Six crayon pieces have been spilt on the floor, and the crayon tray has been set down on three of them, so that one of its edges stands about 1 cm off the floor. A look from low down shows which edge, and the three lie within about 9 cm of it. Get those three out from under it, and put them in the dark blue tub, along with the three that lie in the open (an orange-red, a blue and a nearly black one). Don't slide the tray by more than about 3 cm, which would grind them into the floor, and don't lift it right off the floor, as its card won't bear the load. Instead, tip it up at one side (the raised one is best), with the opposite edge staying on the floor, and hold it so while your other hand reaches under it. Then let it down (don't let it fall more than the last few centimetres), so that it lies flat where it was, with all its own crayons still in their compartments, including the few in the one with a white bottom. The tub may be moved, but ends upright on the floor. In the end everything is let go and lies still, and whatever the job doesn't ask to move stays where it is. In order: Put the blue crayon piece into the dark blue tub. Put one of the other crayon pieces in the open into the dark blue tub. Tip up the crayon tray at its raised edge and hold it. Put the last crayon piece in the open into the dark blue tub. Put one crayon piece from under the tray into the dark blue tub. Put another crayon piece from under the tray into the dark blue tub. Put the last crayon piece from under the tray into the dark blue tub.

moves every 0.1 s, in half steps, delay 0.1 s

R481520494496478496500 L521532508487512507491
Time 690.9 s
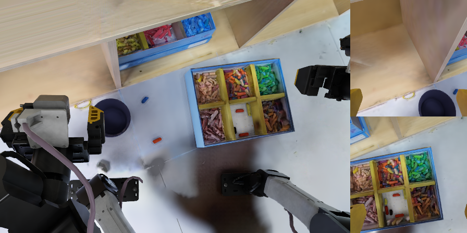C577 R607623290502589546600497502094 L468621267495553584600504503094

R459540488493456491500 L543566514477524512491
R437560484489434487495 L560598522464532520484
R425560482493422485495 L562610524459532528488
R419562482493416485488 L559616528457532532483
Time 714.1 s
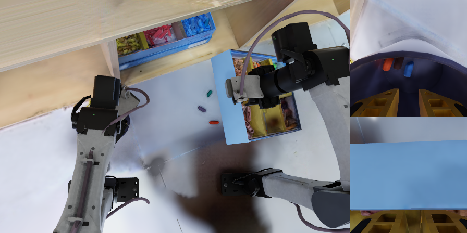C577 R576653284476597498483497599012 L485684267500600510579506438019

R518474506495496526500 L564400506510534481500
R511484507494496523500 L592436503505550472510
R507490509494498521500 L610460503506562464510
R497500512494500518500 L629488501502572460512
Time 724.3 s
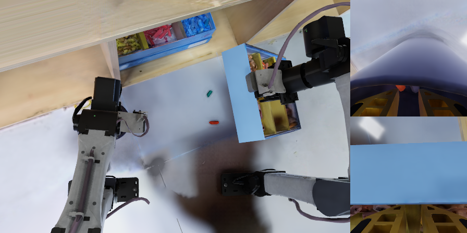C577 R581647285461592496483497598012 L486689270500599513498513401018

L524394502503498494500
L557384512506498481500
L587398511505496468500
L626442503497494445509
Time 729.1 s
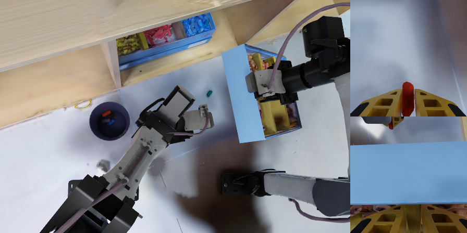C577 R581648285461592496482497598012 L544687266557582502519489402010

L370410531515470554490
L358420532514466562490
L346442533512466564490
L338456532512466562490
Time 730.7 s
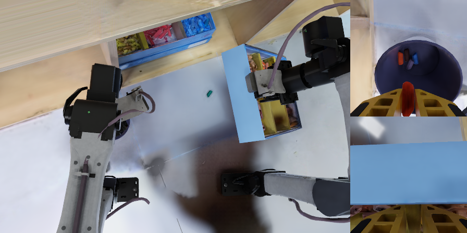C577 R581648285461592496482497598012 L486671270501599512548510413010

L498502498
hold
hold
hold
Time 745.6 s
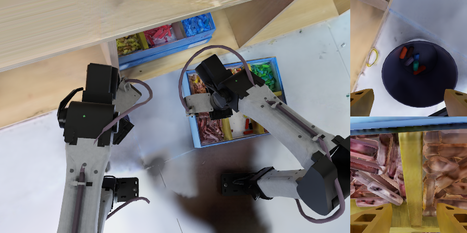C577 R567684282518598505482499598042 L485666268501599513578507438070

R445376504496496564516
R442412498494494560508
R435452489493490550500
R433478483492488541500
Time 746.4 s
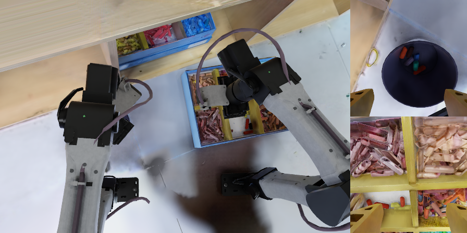C577 R568669284505600504483497599059 L485666268501599513578507438070

R451484487493496529500
R459488486493498525500
R467494487492498519500
R473498487492498515500
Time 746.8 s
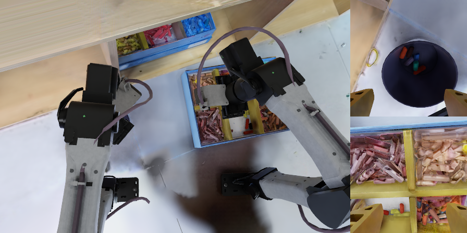C577 R565667283497600504482496598059 L485666268501599513578507438070

R481500492495498512500
R488500495495500506500
R494502497
hold
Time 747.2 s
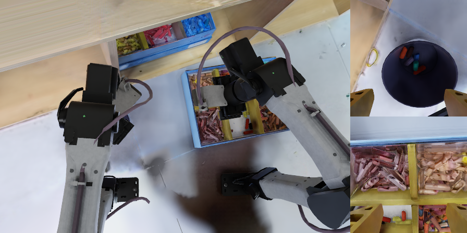C577 R562667282491600501482497598059 L485666268501599513578507438070

hold
R502504500
R502504500
R502504500
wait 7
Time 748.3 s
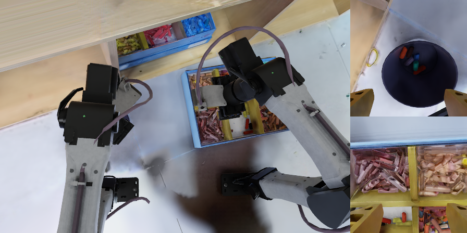C577 R562667282491600501482498598059 L485666268501599513578507438070

hold
hold
hold
hold
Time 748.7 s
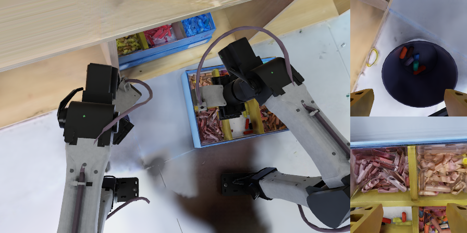C577 R562667282492600501482498598059 L485666268501599513578507438070

hold
hold
hold
hold
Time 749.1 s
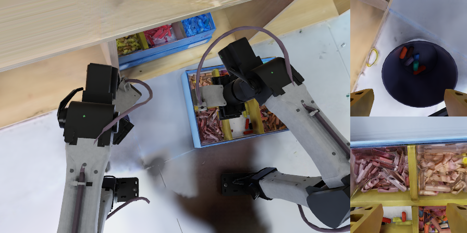C577 R562667282492600501482498598059 L485666268501599513578507438070

hold
hold
hold
hold
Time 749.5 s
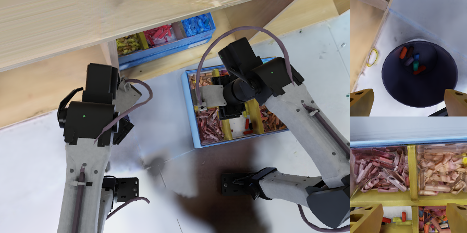C577 R562667282492600501482498598059 L485666268501599513578507438070

done
